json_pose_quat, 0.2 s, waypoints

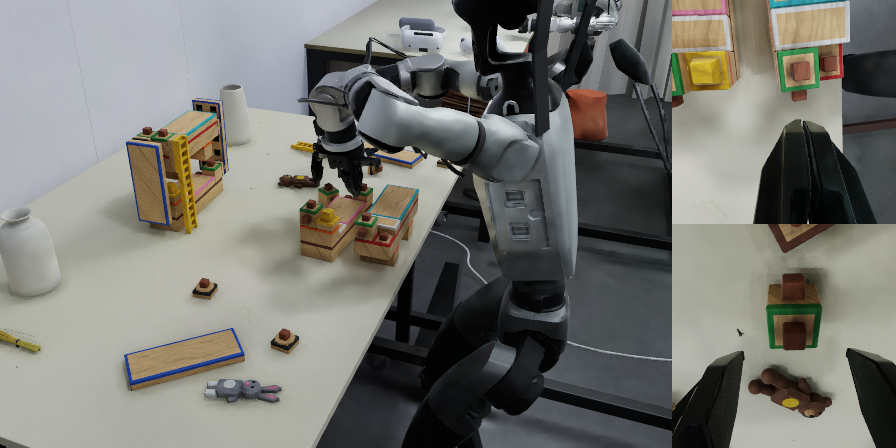R 367 -133 60, 16 -10 -98, 54 84 0, 52. L 227 95 159, -13 -22 -97, -99 12 10, 0. Camera -87 1000 638, 31 -81 -49, -93 -36 0
{"right": {"position": [0.367, -0.133, 0.060], "rotation": [0.089, 0.279, 0.956, -0.025], "gripper": 0.052}, "left": {"position": [0.227, 0.095, 0.159], "rotation": [0.122, 0.662, -0.738, 0.039], "gripper": 0.000}}

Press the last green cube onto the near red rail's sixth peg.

{"right": {"position": [0.368, -0.135, 0.037], "rotation": [0.088, 0.279, 0.956, -0.025], "gripper": 0.053}, "left": {"position": [0.234, 0.136, 0.149], "rotation": [0.116, 0.778, -0.603, 0.133]}}
